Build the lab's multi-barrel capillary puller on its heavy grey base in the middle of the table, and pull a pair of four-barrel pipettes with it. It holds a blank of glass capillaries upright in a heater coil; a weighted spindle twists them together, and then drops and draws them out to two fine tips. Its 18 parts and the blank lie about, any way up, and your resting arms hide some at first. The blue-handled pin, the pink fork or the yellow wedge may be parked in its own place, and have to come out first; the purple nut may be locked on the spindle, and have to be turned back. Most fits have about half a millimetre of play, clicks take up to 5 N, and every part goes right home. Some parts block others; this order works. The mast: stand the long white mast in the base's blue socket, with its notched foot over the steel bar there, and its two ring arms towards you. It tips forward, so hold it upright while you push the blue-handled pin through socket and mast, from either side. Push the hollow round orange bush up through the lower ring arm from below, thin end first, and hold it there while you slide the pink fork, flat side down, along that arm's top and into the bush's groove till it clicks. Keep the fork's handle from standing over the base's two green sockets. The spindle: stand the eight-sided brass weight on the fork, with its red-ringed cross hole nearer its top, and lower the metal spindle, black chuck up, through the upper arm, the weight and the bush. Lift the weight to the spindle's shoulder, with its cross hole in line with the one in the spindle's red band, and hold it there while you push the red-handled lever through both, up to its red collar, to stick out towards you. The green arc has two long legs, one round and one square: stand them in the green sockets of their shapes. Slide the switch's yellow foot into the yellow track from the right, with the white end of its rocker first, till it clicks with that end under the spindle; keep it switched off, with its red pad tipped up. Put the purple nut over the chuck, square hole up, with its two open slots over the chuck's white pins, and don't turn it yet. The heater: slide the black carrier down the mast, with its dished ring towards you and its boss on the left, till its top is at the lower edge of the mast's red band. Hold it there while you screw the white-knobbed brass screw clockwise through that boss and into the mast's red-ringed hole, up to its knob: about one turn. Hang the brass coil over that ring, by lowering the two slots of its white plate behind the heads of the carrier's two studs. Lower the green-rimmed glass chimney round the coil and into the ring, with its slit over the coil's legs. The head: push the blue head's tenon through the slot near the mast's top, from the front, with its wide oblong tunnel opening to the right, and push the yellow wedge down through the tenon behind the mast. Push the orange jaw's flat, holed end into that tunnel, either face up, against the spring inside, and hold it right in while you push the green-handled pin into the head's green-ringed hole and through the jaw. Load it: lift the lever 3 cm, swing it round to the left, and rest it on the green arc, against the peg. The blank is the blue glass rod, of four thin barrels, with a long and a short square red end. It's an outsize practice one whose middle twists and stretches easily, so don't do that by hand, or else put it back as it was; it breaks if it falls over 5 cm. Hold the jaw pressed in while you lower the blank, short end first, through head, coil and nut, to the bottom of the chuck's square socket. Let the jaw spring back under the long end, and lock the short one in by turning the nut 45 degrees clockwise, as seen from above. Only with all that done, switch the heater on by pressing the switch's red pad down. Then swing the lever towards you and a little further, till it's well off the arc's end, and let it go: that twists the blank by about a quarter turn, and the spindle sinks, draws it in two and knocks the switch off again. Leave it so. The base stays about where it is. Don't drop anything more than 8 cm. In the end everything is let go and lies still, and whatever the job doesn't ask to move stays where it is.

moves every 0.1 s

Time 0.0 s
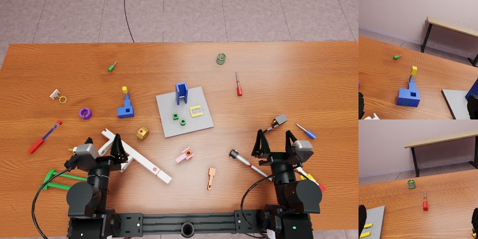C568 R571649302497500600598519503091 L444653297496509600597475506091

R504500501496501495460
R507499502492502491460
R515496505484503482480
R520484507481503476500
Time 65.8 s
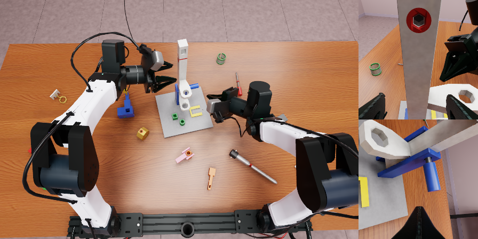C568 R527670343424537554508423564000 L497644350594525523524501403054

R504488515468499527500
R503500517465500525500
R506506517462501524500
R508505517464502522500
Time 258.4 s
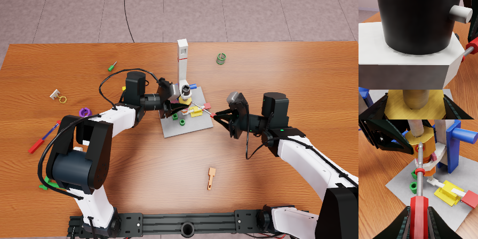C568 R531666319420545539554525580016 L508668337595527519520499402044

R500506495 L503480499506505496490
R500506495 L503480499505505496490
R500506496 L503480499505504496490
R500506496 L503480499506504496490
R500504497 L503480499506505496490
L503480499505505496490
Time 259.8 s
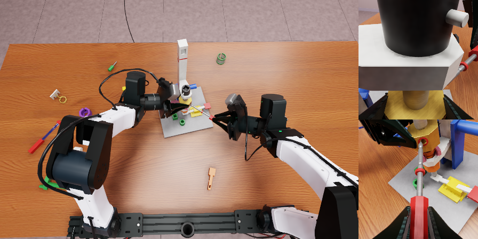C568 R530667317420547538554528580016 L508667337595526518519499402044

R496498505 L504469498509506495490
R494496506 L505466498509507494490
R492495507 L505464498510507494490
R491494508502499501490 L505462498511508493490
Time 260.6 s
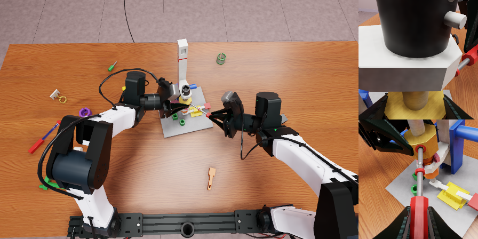C568 R527667320421547539555527579016 L508667336595526518519499402044

R486492509502497501490 L505460498511508493490
R486492509503497501490 L505461498511508493490
R486492509503497501490 L505461498511508494490
R485492509503497501490 L506461498511508494490
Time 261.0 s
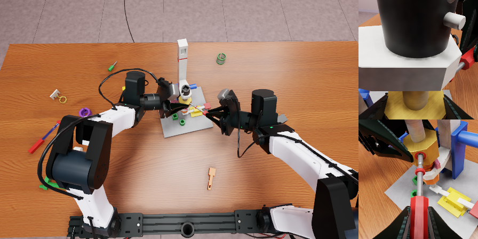C568 R524667322420547539554527580016 L508667336595526518519500402044

R485492509502498501490 L506463498511507494490
R486492509502498501490 L505465499510507494490
R486492508502498502490 L504468499509506495490
R486492508502497502490 L504470499508506495490
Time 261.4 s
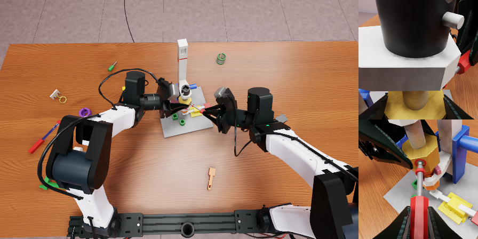C568 R522667323421547539554527580016 L508667336595526518519500402044

R486490508503497502490 L504469499508506495490
R485489508503497502490 L504469499508506495490
R487489506503497502490 L505469499508506495490
R488488506504497502490 L505469499508506495490
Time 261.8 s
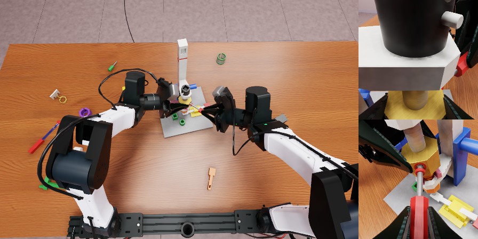C568 R521667324420547539554527579016 L508667337595526518519500402044

R491491505503497501490 L504469499508506495490
R493495505502498500490 L504469499508505495490
R496497504501499500490 L504469499508506495490
R497498504 L504469499507506495490
R497499504 L504469499508506495490
R497499504 L504469499508506495490
R497498504 L505469499508506495490
R497499504 L505469499508506495490
R497498504 L504469499508506495490
R497498504 L504469499508505495490
R497498504 L504469499508506495490
R497498504 L504469499507506495490
R497499504 L504469499508506495490
R497498504 L505469499508506495490
R497498504 L505469499508506495490
R497498504 L504469499508506495490
R497499504 L504469499508505495490
R497498504 L504469499508505495490
R497498504 L504469499507506495490
R497498504 L504469499507505495490
R497498504 L504469499508506495490
R497498504 L504469499508506495490
R497498504 L504469499508505495490
R497498504 L504469499508506495490
R497498504 L504469499507506495490
R497498504 L504469499508506495490
R497498504 L505469499508506495490
R497498504 L505469499508506495490
R497498504 L504469499508506495490
R496487506504498502490 L504469499508505495490
R495476509507497504490 L504469499508505495490
R493477508507497504490 L504469499507506495490
R491478507507496504490 L504469499507505495490
R491480507506496503490 L504469499508506495490
R490482508506497503490 L504469499507506495490
R491481510506498502490 L504469499508506495490
R491482511506498502490 L505469499508506495490
R491478512507498503490 L505469499507506495490
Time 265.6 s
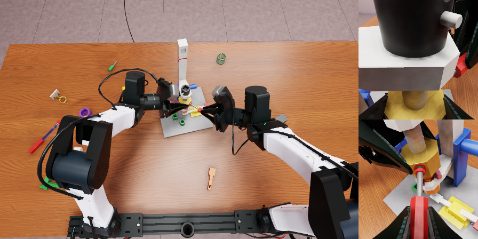C568 R520667324420547539554527580016 L508667337595526518519501402044

R490474513508498503490 L504469499507505495490
R488472512509497504490 L504469499507505495490
R486470511509496504490 L504469499507505495490
R487472510508496504490 L504469499507505495490
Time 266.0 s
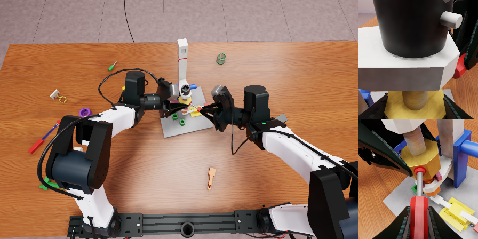C568 R520667325420547539554527579016 L508667337595526518519501402044

R488475508507495504490 L504469499507505495490
R489479508507496503490 L504469499507505495490
R490482508506497503490 L504469499507505495490
R495489506504498502490 L504470499507505495490
R499495503501500501490 L504470499507505495490
R499495503 L504471499507505495490
R498495503 L504471499507505495490
R498495503 L504471499506505495490
R498495503 L504471499506505495490
R498495503 L504471499507505495490
R498495503 L504471499507505495490
R498495503 L504471499506505495490
R498495503 L504471499506505495490
R499490503503499502490 L500485504504501498490
R499485503504498503490 L495499508501497501490
R499486503504498503532 L496498508501497501524
R499486503504498503532 L497497507502498501524
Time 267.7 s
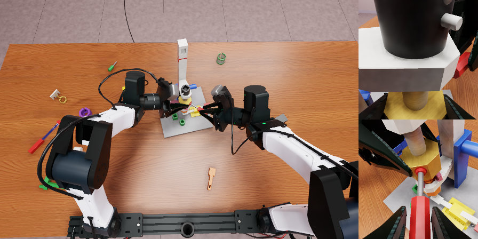C568 R520667325420546538554527580035 L508666337595525518518502402056

R499486503504498503523 L498497507502498501521
R500487504504499502500 L496505506500497502500
R500487505504500502500 L496512505498496503500
R500487505504500502500 L495514506498495503500
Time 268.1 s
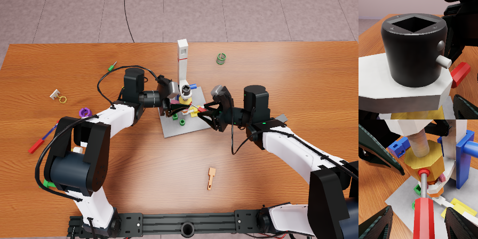C568 R519667324420546538553528580046 L509663337596523517517504401067

R510483499504500502500 L484510503498495504500
R519480493504500502500 L473507499498495504500
R523478491505500502500 L465506501497494504500
R524481492506500503500 L464507504498493504500
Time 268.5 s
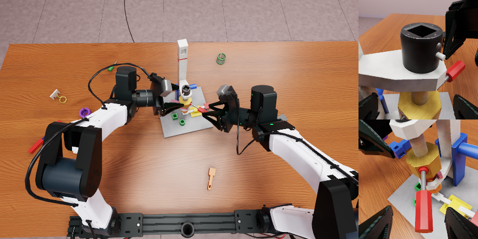C568 R524663323420545539554528579046 L502660337595524519519501402067

R519487497507500504500 L467516508493491505517
R515490500507500506500 L468520512489488505517
R513490502509500508500 L464522516485484506508
R513489502508501509500 L459523519481481507500
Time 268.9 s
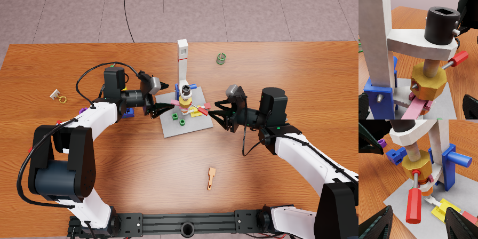C568 R528660324418537544554524581046 L493662338593527523527489404083

R517490500508501510500 L447524522476476508500
R519490499508502510500 L437523524474471509500
R528492498509505509500 L424523521470466510500
R534496498509508508500 L416523517467463510500
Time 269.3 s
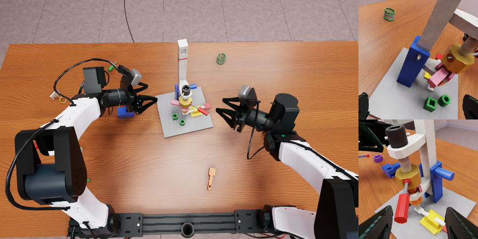C568 R535657326418522552556516581046 L474664342584540537551464422083

R542497496511511507500 L410523508464461509500
R545497493511512507500 L407524500462460509500
R542498488510512506500 L408523488461459508500
R538498485509511505500 L408521479461460507500
